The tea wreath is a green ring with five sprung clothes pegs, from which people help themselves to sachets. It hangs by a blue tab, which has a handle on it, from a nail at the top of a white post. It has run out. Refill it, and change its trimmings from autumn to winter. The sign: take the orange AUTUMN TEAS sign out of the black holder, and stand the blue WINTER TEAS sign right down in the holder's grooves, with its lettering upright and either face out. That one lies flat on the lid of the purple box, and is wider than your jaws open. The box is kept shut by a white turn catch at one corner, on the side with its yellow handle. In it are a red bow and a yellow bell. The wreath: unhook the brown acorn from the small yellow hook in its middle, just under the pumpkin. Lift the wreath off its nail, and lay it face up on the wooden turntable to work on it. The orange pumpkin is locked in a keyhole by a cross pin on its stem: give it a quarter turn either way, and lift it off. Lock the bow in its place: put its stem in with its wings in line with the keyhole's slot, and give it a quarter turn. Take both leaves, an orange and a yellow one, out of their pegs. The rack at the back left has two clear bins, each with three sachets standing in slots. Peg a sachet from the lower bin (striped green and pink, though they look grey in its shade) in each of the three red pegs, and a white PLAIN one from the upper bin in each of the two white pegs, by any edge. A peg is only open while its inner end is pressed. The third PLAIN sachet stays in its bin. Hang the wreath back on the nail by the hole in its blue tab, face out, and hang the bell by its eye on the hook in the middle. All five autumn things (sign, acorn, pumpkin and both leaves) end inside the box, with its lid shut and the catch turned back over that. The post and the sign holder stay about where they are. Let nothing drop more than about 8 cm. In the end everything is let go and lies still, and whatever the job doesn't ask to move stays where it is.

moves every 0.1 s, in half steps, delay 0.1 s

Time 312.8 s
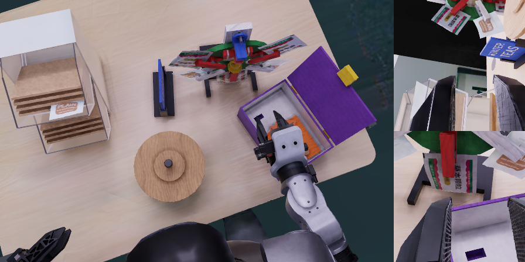C579 R532710294476529593596490528028e564694216 L448701250571502570511598486019e429670191

R533502444490488500500
R530504435488490496500
R531508428485492493500
R519500452492494494500
R515500461494496495500
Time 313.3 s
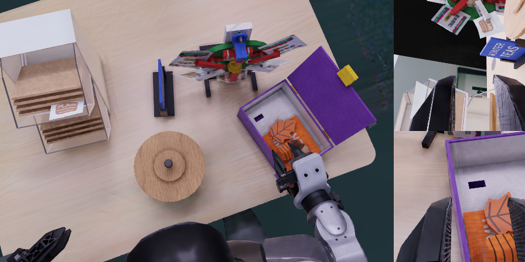C579 R539712279468539586593493537028e566678203 L448701250571502570511598486019e429670191

R515502461494496495500e497448480
R519506456489498494500e497444480
R515506464491498495500
R515506471492500497500
R514508475494500495500
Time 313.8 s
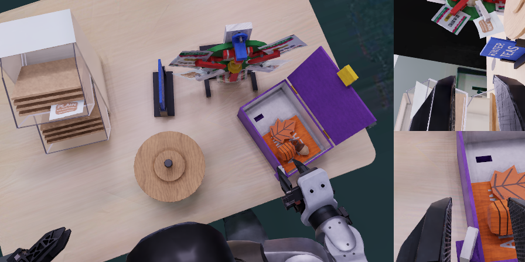C579 R541712272466543584591493540028e565669199 L448701250571502570511598486019e429670191

R514508478494500495500
R513508480492502497500e504470498
R513508480492502497500e504468501
R513508480492502497500
R515506481495502496500
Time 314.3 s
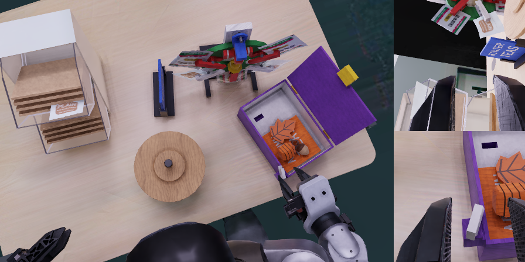C579 R541712268465546582590493542028e565665198 L448701250571502570511598486020e429670191

R512506484495502496500
R511506489495502496500
R510506490494502498500e503484502
R512506491494502498500
R512506491494504498500
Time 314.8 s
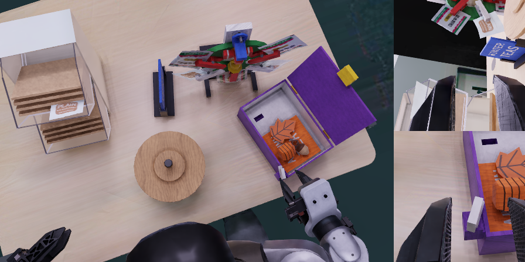C579 R542713267465546581590493543028e564664197 L448701250571502570511598486020e429670191

R512504494495506496500
R510504493495504496500
R509504492
R509506492
R509506492
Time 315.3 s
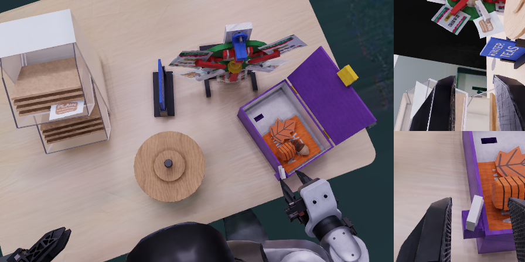C579 R542713267465547581590492543028e565663198 L448701250571502570511598486020e429670191

R510504493
R510504493
R510504493
R510504493
R510504493
R510504493
R508504496
R504502498
hold
R504502498
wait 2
R504502498
R504502498
hold
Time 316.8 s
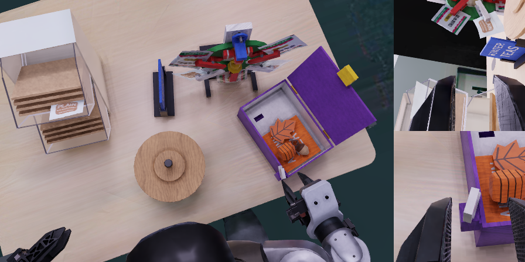C579 R543713266467548581590492542028e565662197 L448701250571502570511598486020e429670191

hold
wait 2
R494512501497510500500
R492522501494520498500
R487522500494518498500
R486518505496510499495
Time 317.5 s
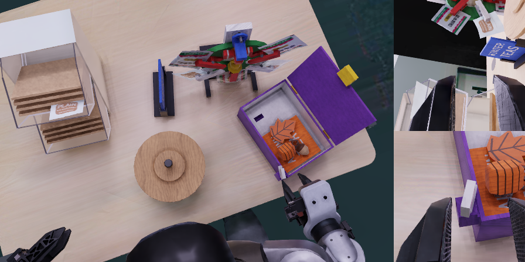C579 R543715266473550582593493535028e564663197 L448701250571502570511598486020e429670191

R488514509498504499495
R489514511500504500500e516516515
R490508507e519506515
R491506505
R495506509
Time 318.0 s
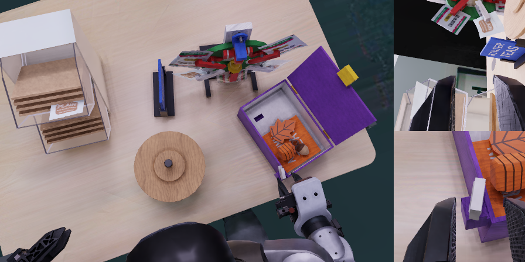C579 R541718267477552582595492532024e566667199 L448701250571502570511598486020e429670191

R493508512
R491510511
R492510507
R495506504e513504513
R496502502e510498510
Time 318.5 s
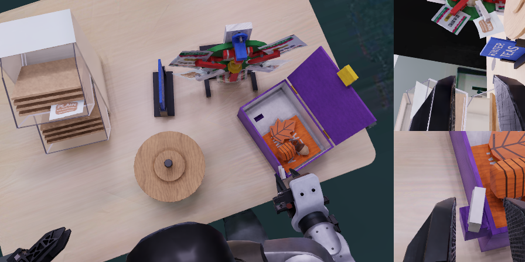C579 R540720269478552583595492531024e567669200 L448701250571502570511598486020e429670191

R495498504500498503483
R496498502500500503483
R496498502502500501491
R496498502
R496498502
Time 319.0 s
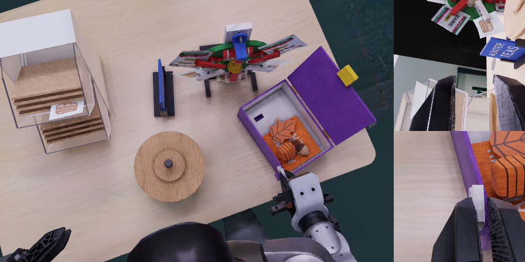C579 R540720269477552582595492531006e569668202 L448701250571502570511598486020e429670191

R496498502
R494498501497484500507
R494498501496468499500
R494498501494456498500
R494498501494454498500
R496498502497470498500
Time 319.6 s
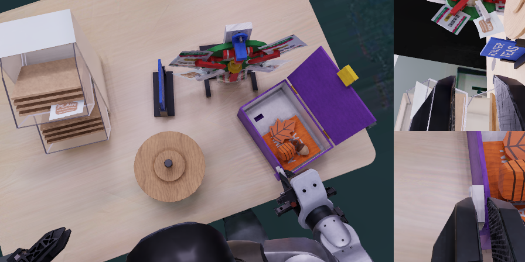C579 R541720269464555575587492548006e572666205 L448701250571502570511598486020e429670191

R497498500500486500500
hold
R496498502
R496498502
R496498502
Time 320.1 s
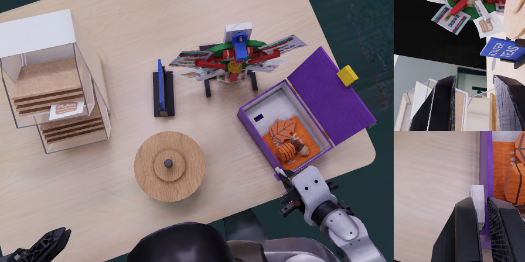C579 R541720269458556571583492556006e574665208 L448701250571502570511598486020e429670191

R496498502
R496498502
R496498502
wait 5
R499498502500500500517
R500498500500500500517
R503500500500500500511
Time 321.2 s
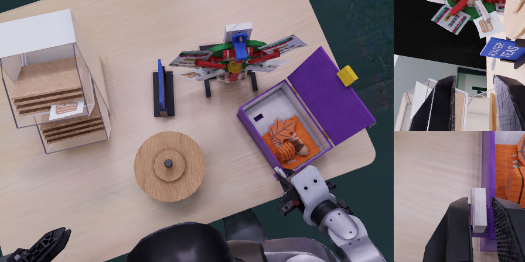C579 R540720269457556571582493556016e574665208 L448701250571502570511598486020e429670191

R504502501
R506502499
R507504500
R507504500
R512480494498504496500
R514454488498506496500
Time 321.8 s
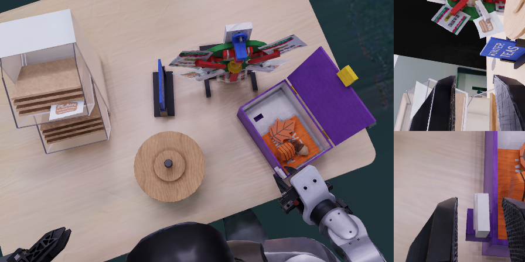C579 R540719270456555571582493557022e575665208 L448701250571502570511598486020e429670191

R527444511502504504500
R538448542508500509500
R542466550508500509500
R551474555507500508500
R555476560507500510500
